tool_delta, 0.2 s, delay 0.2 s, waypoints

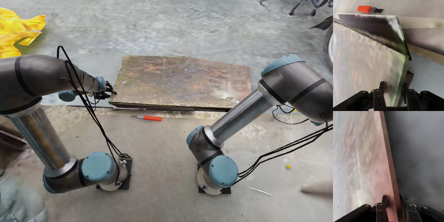R 563 988 611, -65 72 24, 49 63 -60, 30. L -331 934 622, 67 74 5, -66 63 -41, 35. Camera 1133, 1 88 48, 100 -1 0

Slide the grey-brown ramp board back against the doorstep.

R497519518502501498470 L503519517502498503466
